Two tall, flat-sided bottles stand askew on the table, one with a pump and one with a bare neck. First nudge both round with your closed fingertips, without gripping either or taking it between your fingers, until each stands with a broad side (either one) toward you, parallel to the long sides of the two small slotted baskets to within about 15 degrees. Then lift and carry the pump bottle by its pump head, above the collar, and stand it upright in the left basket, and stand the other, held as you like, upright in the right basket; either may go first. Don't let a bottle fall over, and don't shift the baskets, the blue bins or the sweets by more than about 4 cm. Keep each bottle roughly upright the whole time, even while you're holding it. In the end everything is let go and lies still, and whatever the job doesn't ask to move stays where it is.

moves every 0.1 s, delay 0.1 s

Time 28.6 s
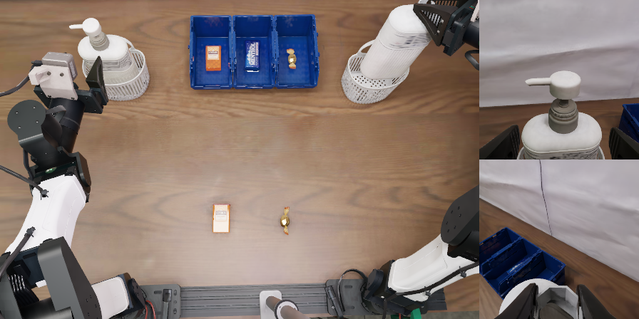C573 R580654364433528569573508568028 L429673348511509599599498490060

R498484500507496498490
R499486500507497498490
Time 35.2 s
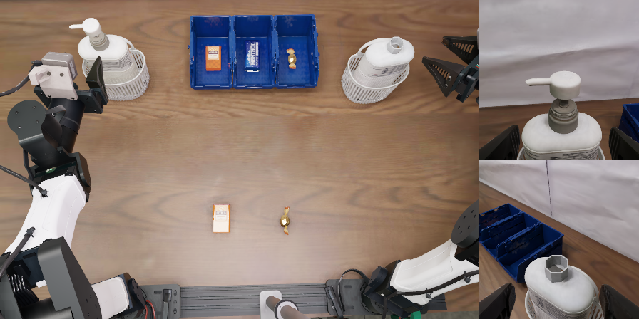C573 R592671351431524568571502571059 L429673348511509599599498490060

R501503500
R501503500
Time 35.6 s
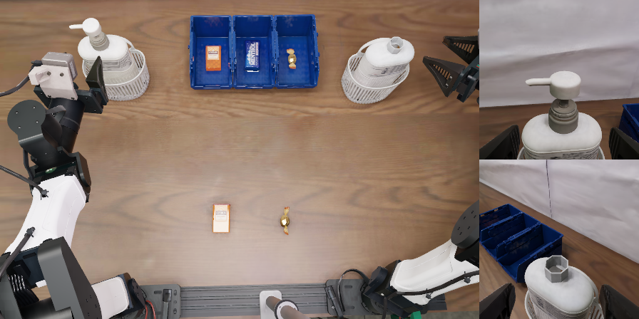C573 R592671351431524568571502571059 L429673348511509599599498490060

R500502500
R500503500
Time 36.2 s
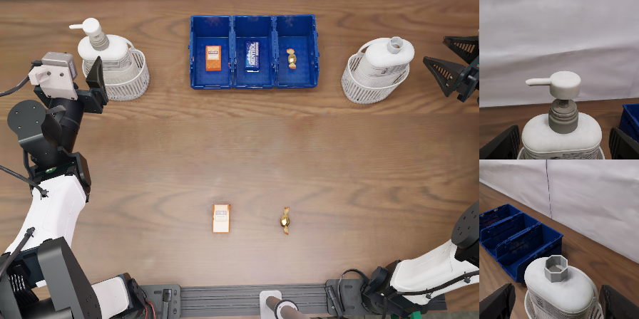C573 R592671351431524568571502571059 L429673348511509599599498490060

R500502500
R500502500
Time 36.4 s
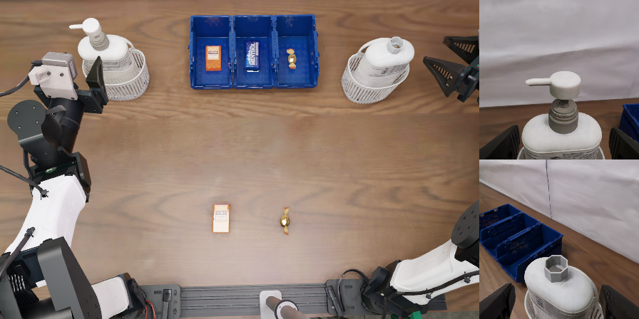C573 R592671351431524568571502571059 L429673348511509599599498490060

R500502500
R500502500
R500502500
R500502500
R500502500
R500502500
R500502500
done
